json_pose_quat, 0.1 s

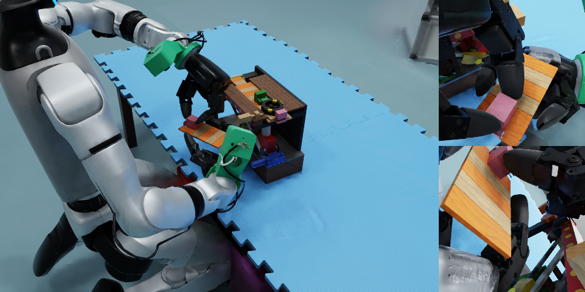R 243 -61 146, -34 88 34, 93 37 -4, 58, tips 2 50 128, -1 119 121, -42 46 51. L 237 -45 162, -50 -19 -85, -39 92 2, 20, tips -4 -75 127, -6 -103 123, -46 -48 60. Camera -94 -681 655, 41 67 -62, 85 -53 0
{"right": {"position": [0.243, -0.061, 0.146], "rotation": [0.684, -0.333, -0.465, -0.452], "gripper": 0.058, "thumb": [0.002, 0.050, 0.128], "index": [-0.001, 0.119, 0.121], "middle": [-0.042, 0.046, 0.051]}, "left": {"position": [0.237, -0.045, 0.162], "rotation": [0.273, 0.194, -0.941, 0.046], "gripper": 0.020, "thumb": [-0.004, -0.075, 0.127], "index": [-0.006, -0.103, 0.123], "middle": [-0.046, -0.048, 0.060]}}

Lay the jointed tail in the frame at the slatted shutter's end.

{"right": {"position": [0.239, -0.054, 0.147], "rotation": [0.684, -0.336, -0.470, -0.445], "gripper": 0.065, "thumb": [0.002, 0.051, 0.128], "index": [-0.001, 0.118, 0.121]}, "left": {"gripper": 0.000}}
